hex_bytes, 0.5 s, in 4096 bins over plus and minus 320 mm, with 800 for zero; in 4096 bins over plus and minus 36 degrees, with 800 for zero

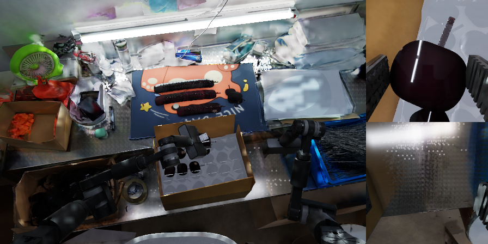R 407 1141 433, 0 100 0, 100 0 1, 80. L 82 1077 473, 56 76 33, 37 13 -92, 58. Camera 1314, -1 88 47, 100 2 0

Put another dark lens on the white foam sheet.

8008008008008008000006BE9C98AD80A7065DD6BE
